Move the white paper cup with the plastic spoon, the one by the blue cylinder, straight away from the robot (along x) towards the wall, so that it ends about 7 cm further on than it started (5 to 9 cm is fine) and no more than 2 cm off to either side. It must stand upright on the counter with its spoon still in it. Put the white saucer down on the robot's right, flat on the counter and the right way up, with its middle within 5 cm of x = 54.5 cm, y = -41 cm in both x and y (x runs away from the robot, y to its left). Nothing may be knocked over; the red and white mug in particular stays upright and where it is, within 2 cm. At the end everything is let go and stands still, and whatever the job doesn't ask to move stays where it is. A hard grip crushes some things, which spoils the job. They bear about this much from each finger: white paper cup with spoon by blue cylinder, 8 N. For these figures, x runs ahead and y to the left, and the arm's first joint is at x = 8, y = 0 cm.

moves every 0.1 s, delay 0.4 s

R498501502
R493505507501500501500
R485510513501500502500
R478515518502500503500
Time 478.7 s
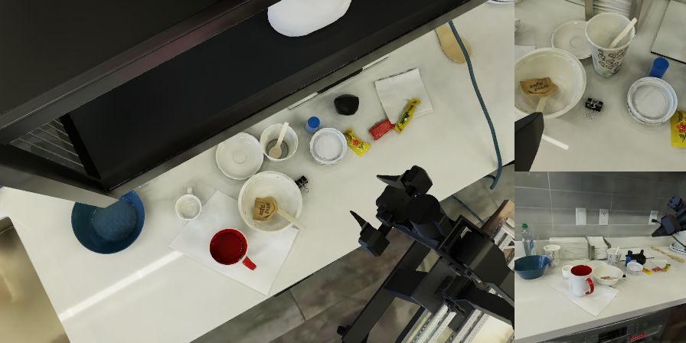C582 R552774279438563546559499581086

R473520522502501504500
R471524524503501504500
R470528525503500504500
R471532525503500504500
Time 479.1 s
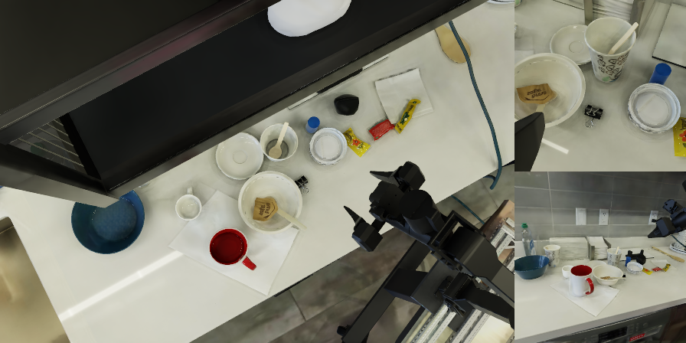C582 R548777282437562547559499581086

R473533523504500505500
R476534521504501506500
R479534518503501505500
R483532515503500504500
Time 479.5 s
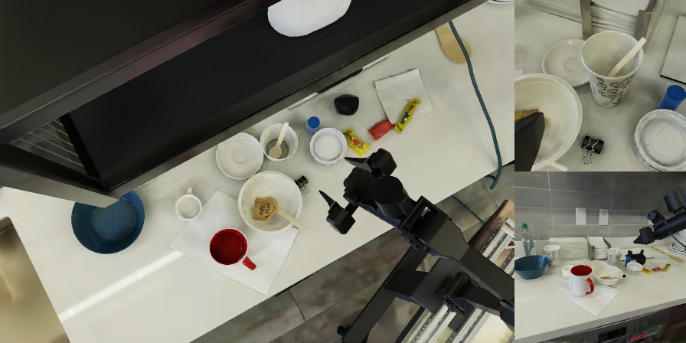C582 R535790293434556550560500580086

R487527511503500504500
R491523509502500503500
R494517506501500503500
R497509503
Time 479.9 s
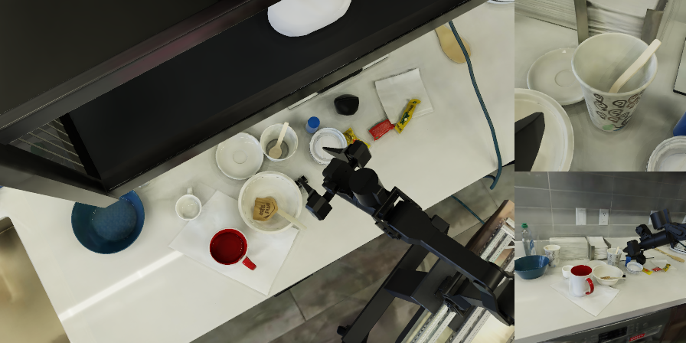C582 R526804300430549552560500580086

R499504501
hold
hold
hold
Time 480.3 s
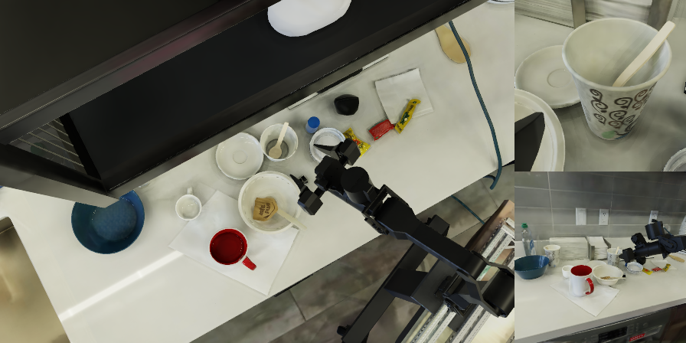C582 R524811302429546553560500580086

R500498501
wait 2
R497503503
R493506506
R491510507
R491510507501500500500
R491510507
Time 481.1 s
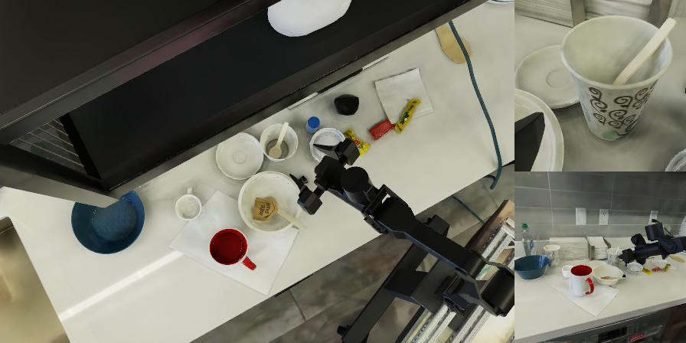C582 R523811302429545553560500580086

R491510507
R491510507
R492509507
R493509506
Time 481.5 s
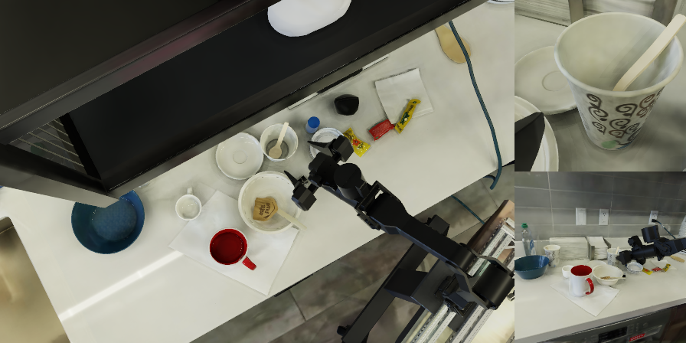C582 R520815305428545554560500580086

R494507506
R496504504
R497504503
R496505504
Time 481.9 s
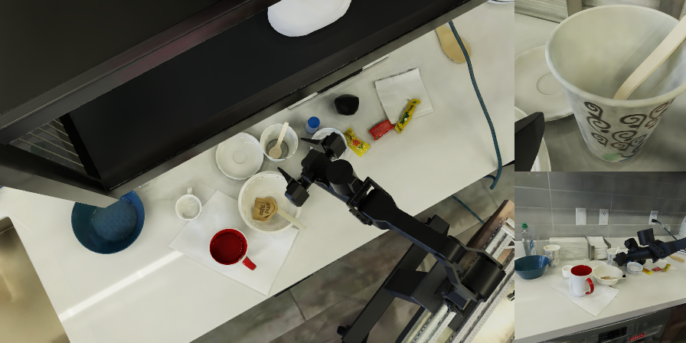C582 R516819308428545554560500580086

R495505505
R495505504
R496504504
R496504503
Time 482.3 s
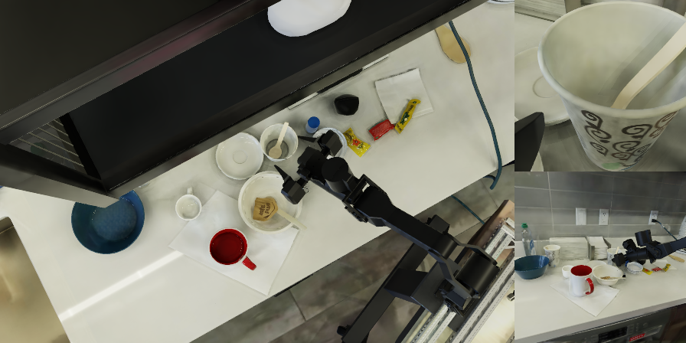C582 R515820309428545554560500580086

R497503503
R498503502
R498502502
R497502503
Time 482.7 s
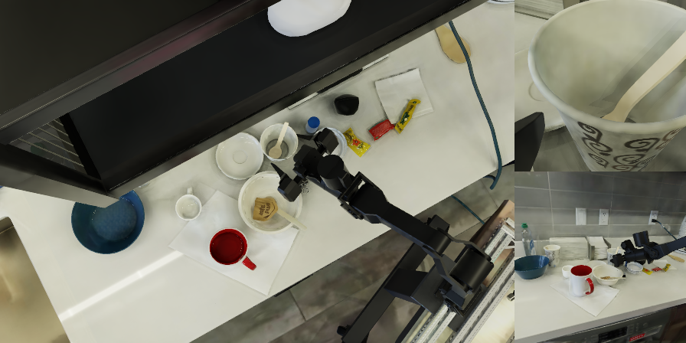C582 R513822311428545554560500580086

R497502503
R497503503
R497503502
R497503502
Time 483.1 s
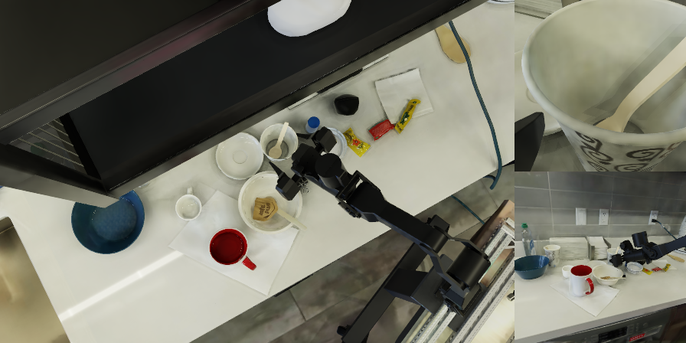C582 R512823311428545554560500580086

R497503502
R497502503
R497502502
R498502503
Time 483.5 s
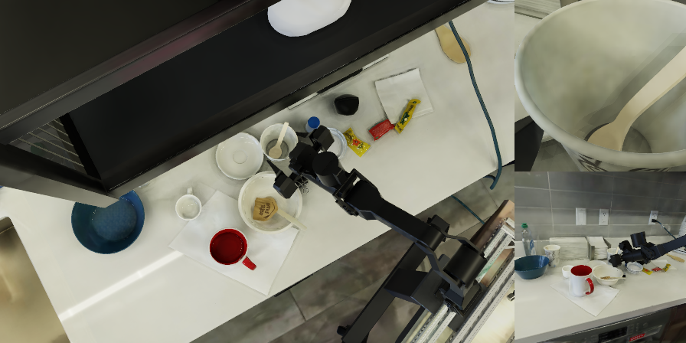C582 R511824312428545554560500580086

R499502502
hold
R500501500500501500488
R500501500500501500488
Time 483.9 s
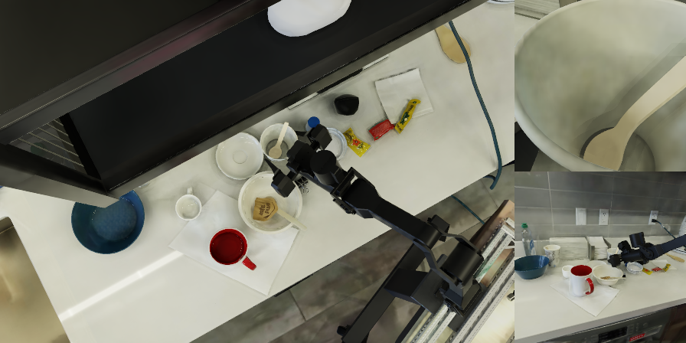C582 R509825313429545554560500580086

hold
hold
hold
hold
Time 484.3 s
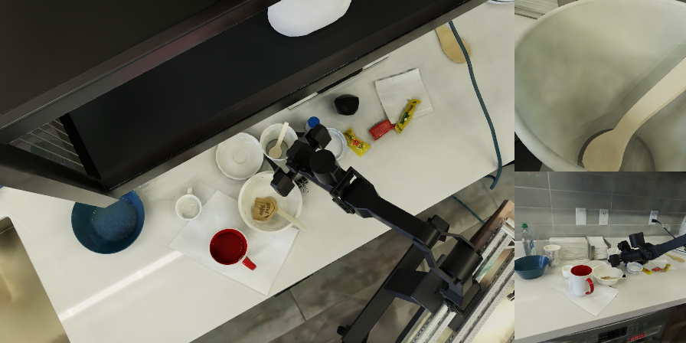C582 R509825314429545554561500579075

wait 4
R500497505
R499493511
R497492514
R495492514
R495494509
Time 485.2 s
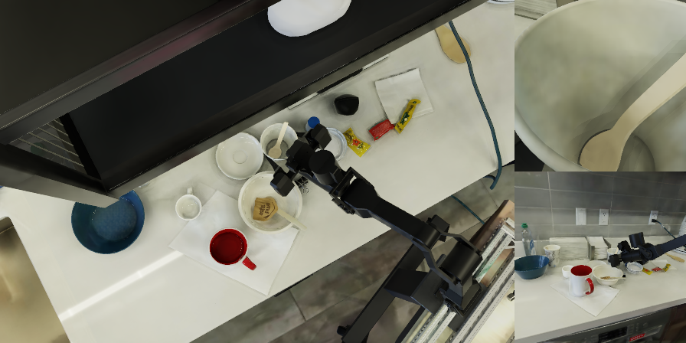C582 R509825314429545554561500579075

R494497508
R493498510
R492498509
R493497508
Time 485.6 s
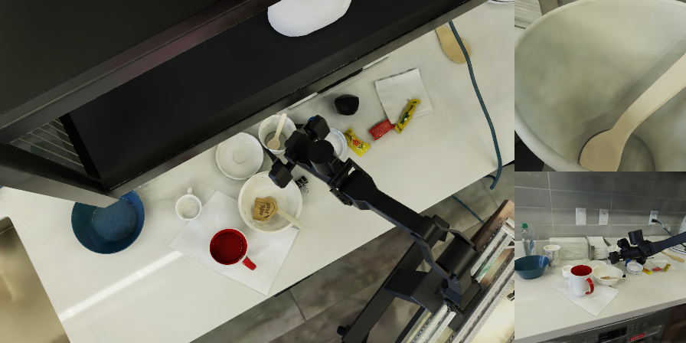C582 R508823319429545555561500579075

R494499507
R494498507
R494499506
R497499504
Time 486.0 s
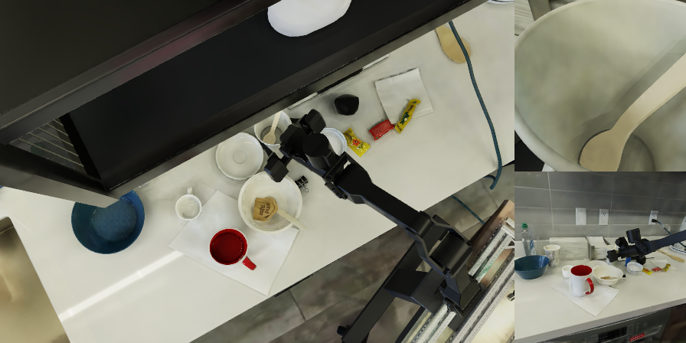C582 R505823323429545554561500579075

R496499503
R496499503
R495499503
R495499503
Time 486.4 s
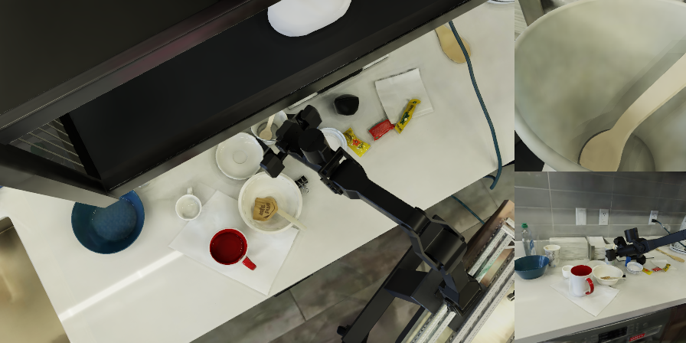C582 R503823325429545554561500579075

R496499503
R497499502
R497499500
R496499499
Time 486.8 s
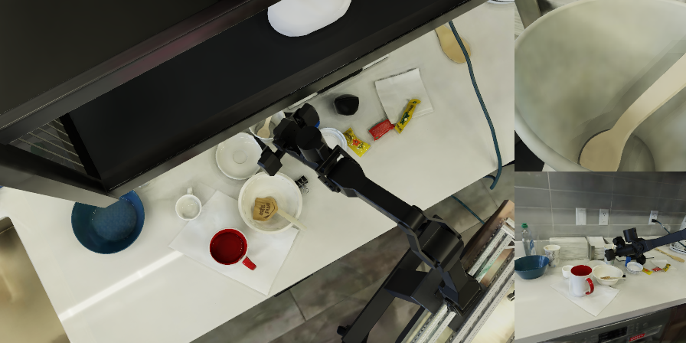C582 R502823326429545554561500579075

R496500499
R496501499
R497500499
R498500499
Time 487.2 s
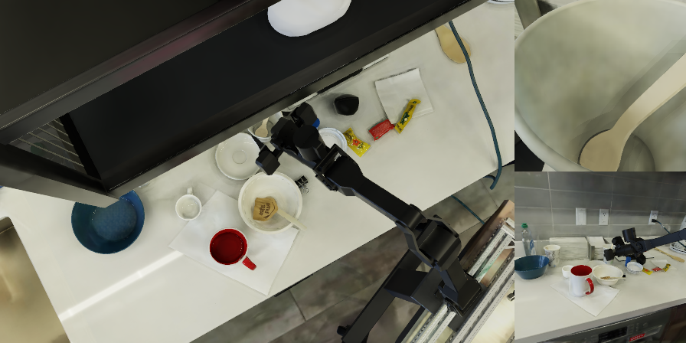C582 R501823326429545554561500579075

R498501499
R498503499
R498504499
R499502500
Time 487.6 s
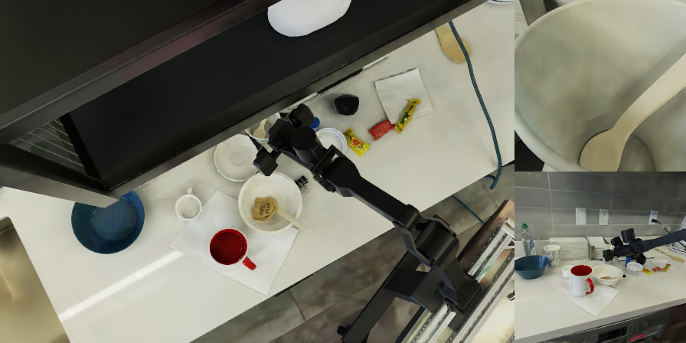C582 R499824326429545554561500580075

hold
hold
hold
hold
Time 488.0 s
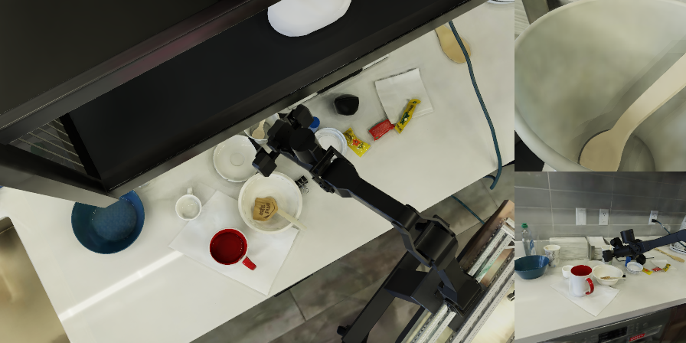C582 R499825325429545554561500579075

R500501500500500499511
R500500500500500499511
R500500499500500500505
R500498500
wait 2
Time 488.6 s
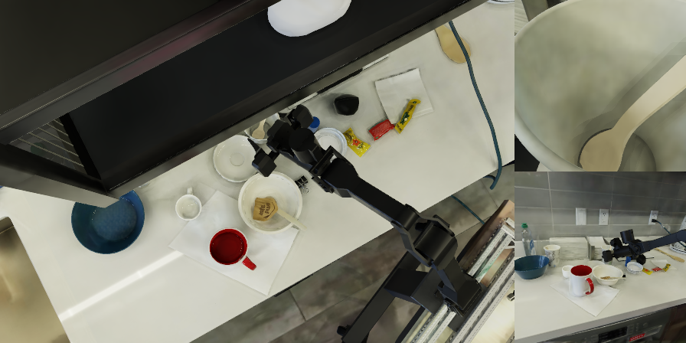C582 R499826325429546554561500580088

hold
R506491496
R512484491
R519473484
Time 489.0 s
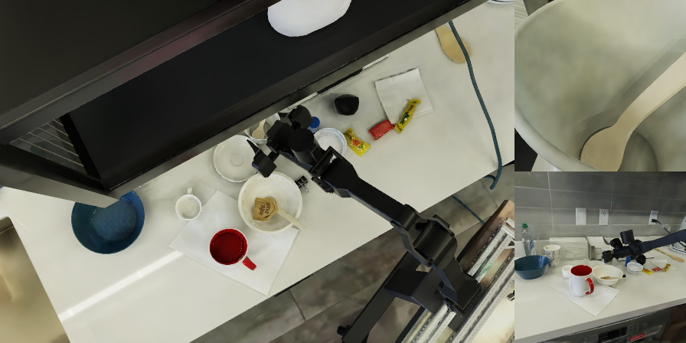C582 R499826325429545554561500580085

R524467479
R525460474502498498500
R524459470504497496500
R520462469506496495500
R516466468508495494500
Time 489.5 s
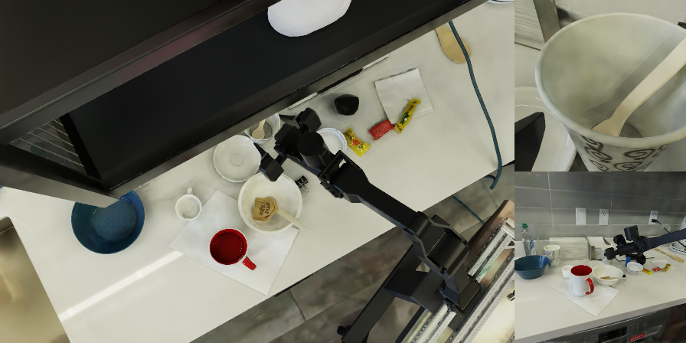C582 R504817321429545554561500579085

R511474475507496495500
R508481483505497496500
R503492492514490487460
R501498497525484479460
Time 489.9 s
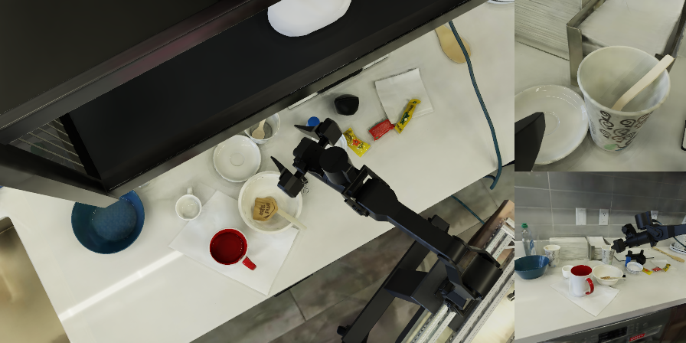C582 R514799308429545554556490582085

R499500499531480475460
R500501500531480475472
R500500500531480475494
R500501500531480475500
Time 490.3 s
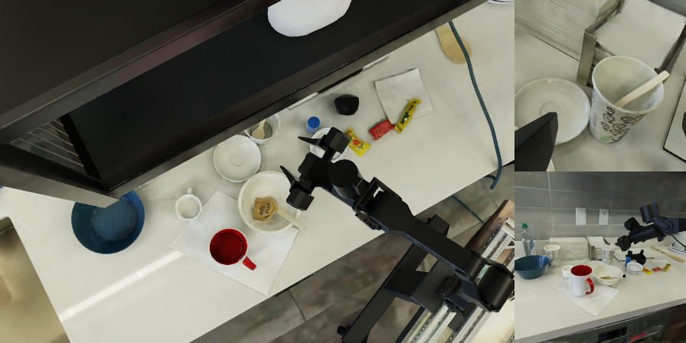C582 R515794303429546553540465585049

R500501500531481475500
R499501499531481475500
R499501499518488484500
R500500500506496495500
